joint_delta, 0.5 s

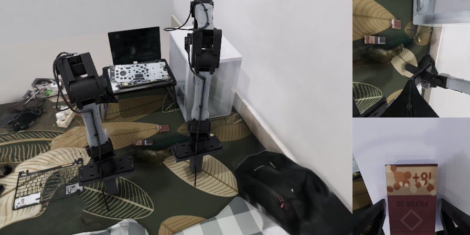R joints -19 101 109 -81 0 0, 355 -302 396, 27 -8 -96, -31 -95 -1, 76. L joints 12 85 61 -80 47 18, 221 107 312, -1 -74 -67, 1 -67 74, 0. Camera -610 113 942, 70 -23 -67, -30 -95 1

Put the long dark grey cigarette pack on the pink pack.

R500497546479499500501
